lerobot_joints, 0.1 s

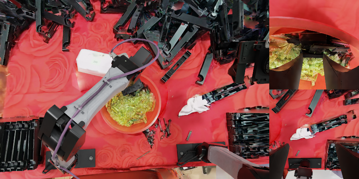R joints -11 84 111 -87 -4 -10, 274 -323 317, 51 -2 -86, 1 -100 3, 87. L joints -42 119 95 -63 -4 -63, 277 7 51, 7 4 -100, 36 -93 -1, 37. Camera 148 1 784, 18 -1 -98, -5 -100 0
{"right_j1.pos": -10.6, "right_j2.pos": 84.2, "right_j3.pos": 111.5, "right_j4.pos": -86.8, "right_j5.pos": -4.3, "right_j6.pos": -10.1, "right_grip.pos": 100, "left_j1.pos": -41.7, "left_j2.pos": 119.4, "left_j3.pos": 94.6, "left_j4.pos": -63.5, "left_j5.pos": -4.3, "left_j6.pos": -63.1, "left_grip.pos": 42}

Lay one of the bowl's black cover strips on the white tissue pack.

{"right_j1.pos": -10.6, "right_j2.pos": 84.2, "right_j3.pos": 111.5, "right_j4.pos": -86.8, "right_j5.pos": -4.3, "right_j6.pos": -10.1, "right_grip.pos": 100, "left_j1.pos": -41.5, "left_j2.pos": 119.3, "left_j3.pos": 95.5, "left_j4.pos": -64.1, "left_j5.pos": -4.3, "left_j6.pos": -62.3, "left_grip.pos": 29}
